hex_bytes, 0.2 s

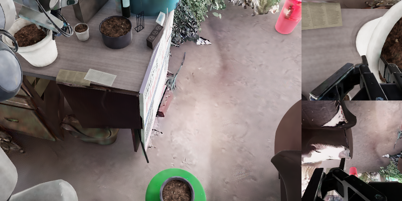R 508 533 112, 19 87 46, -92 -1 40, 88. L -395 686 742, -32 95 6, -92 -32 20, 24. Camera 1111, 0 84 54, 100 0 0

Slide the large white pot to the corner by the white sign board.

80080080080080080000C8078017F7800800800FF2
